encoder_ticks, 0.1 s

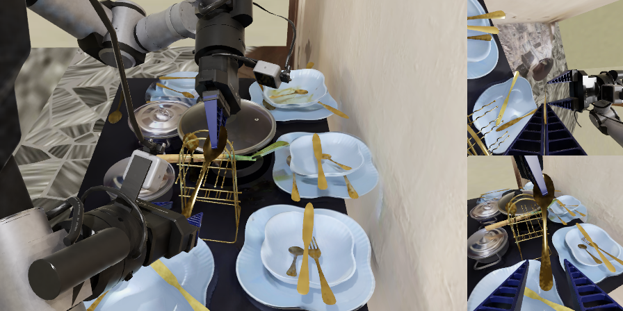R joints 1 -46 -5 -123 -93 60 -141, 346 -133 213, 40 82 -41, 90 -44 0, 51. L joints -45 28 -11 -93 87 83 65, 394 -35 265, 2 -87 -50, -26 -48 84, 4. Camera 416 -605 692, 1 78 -62, 100 -1 0
2061,1527,1994,647,985,2731,447,51,1533,2369,1917,986,3039,2993,2787,4

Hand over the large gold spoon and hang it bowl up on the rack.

2076,1522,1980,642,973,2738,435,52,1502,2380,1886,964,3016,3018,2812,0
